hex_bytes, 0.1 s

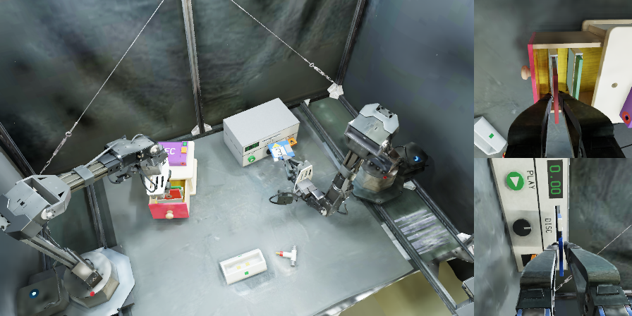R 161 975 742, -55 -1 84, 0 -100 -1, 4. L -208 944 597, 2 100 3, -7 -3 100, 5. Camera 1075, 0 80 61, 100 0 0

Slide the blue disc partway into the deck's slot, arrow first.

7FA7FE8347FD80C7FDFFF7FB80382A7F87FD801FFF
